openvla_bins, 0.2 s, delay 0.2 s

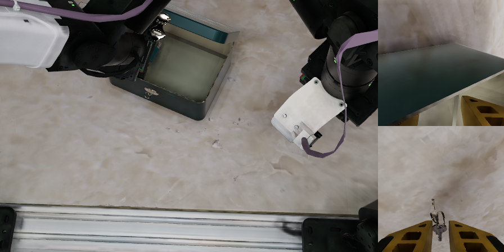R 202 -37 667, 16 23 96, -67 -68 28, 12. L -67 -127 767, 23 -15 96, 35 -91 -22, 34. Camera 709, 0 -37 -93

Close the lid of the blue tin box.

128 128 128 128 128 128 0 121 133 118 121 121 131 93
